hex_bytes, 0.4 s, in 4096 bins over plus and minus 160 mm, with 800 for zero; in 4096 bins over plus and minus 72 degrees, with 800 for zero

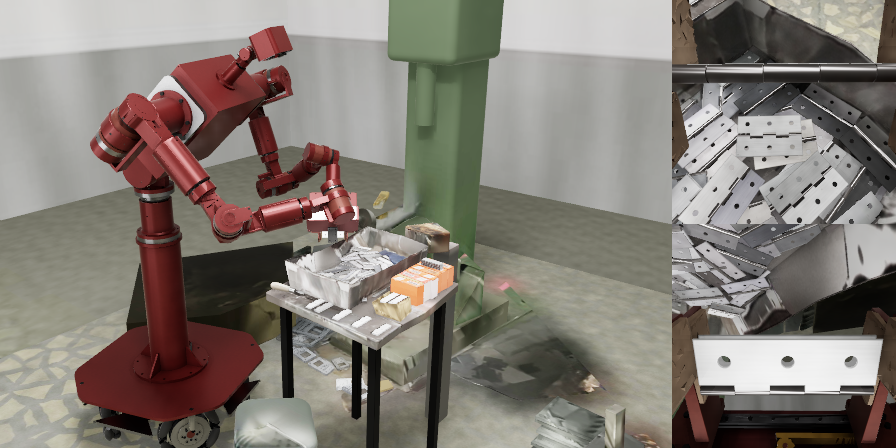R -9 692 1804, 0 71 70, -100 1 0, 63. L -9 709 1832, 0 64 -77, -100 0 0, 74. Camera 858, 0 34 94, 100 0 0

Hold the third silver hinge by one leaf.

80080080080080080053785F81688D7FF80080258D
